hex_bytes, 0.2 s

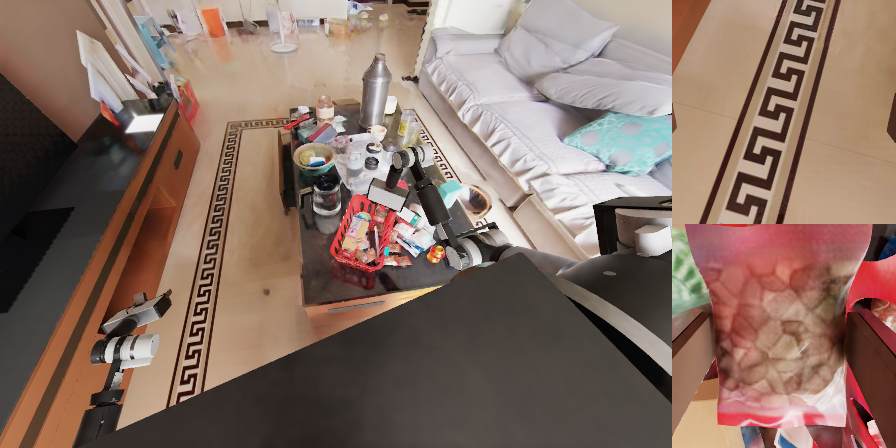R 194 756 583, -2 100 4, 89 4 -44, 43. L -643 836 260, -29 69 66, 92 -1 40, 74. Base. Head -23 54. Camera 867, 1 82 57, 100 -1 0

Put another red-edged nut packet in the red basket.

8028119C27887A36967FD800800800800800800000800800800800800
